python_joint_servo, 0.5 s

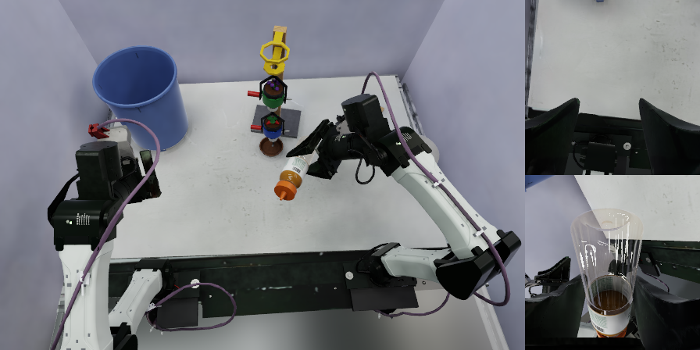R joints 28 70 76 -52 -26 75, 222 -67 301, 34 68 -65, -44 -50 -75, 51. L joints -4 47 75 -70 -5 -8, 186 303 301, 74 6 -67, 11 -99 3, 67. Camera -158 35 957, 47 -2 -88, -5 -100 0
right.servo_j([0.494, 1.230, 1.330, -0.915, -0.452, 1.313])
right.gripper.move(0.051)
left.servo_j([-0.074, 0.819, 1.312, -1.225, -0.091, -0.140])
left.gripper.move(0.067)

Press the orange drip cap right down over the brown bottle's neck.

right.servo_j([0.507, 1.242, 1.621, -1.034, -0.226, 1.133])
right.gripper.move(0.010)
left.servo_j([0.043, 0.812, 1.269, -1.159, 0.035, 0.021])
left.gripper.move(0.068)
